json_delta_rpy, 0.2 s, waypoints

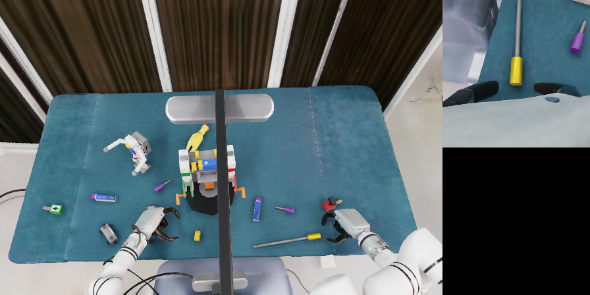R 281 -366 50, -7 65 -76, 99 14 2, 42, tips -11 94 126, -26 127 150, -24 69 86, -40 74 74, -55 78 62. L 319 133 76, -7 -73 -68, 99 -11 1, 60, tips -11 85 132, 2 137 152, 10 72 83, 28 75 80, 45 79 71. Camera -43 0 1238, 49 -2 -87, -6 -100 -1

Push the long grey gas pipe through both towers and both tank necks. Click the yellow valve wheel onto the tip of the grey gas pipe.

{"right": {"position": {"x": -1.9, "y": 6.1, "z": -9.0}, "rotation": {"roll": 2.0, "pitch": 1.0, "yaw": -1.9}, "grip": 0.38}, "left": {"position": {"x": -5.7, "y": -13.8, "z": -12.4}, "rotation": {"roll": 0.9, "pitch": 0.1, "yaw": -1.5}, "grip": 0.54}}
